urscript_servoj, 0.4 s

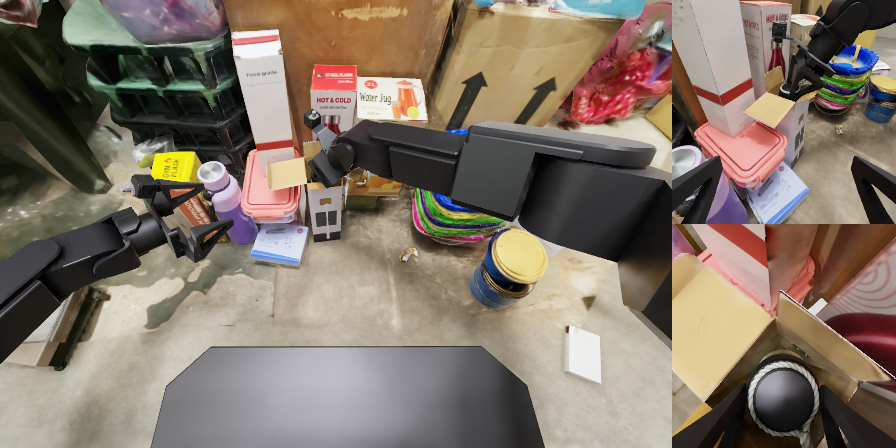R joints -57 8 87 -56 -65 -5 38, 669 44 287, 38 38 -84, 72 -70 1, 56. L joints 4 -48 -24 88 37 -33 3, 519 240 362, 64 -73 -25, -75 -66 -1, 99. Torso joints 301. Base. Camera 221 22 805, 51 -1 -86, 0 -100 1
servoj([-0.9967, 0.1449, 1.5237, -0.9764, -1.1286, -0.0942, 0.6629]) # right
rq_move(113) # right
servoj([0.0777, -0.8372, -0.4208, 1.5365, 0.6447, -0.5699, 0.0546]) # left
rq_move(1) # left
set_torso([0.301])
set_base([0.000, 0.000, 0.0000])

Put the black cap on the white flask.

servoj([-1.0071, 0.1449, 1.5237, -0.9763, -1.1286, -0.0942, 0.6639]) # right
rq_move(74) # right
rq_move(0) # left
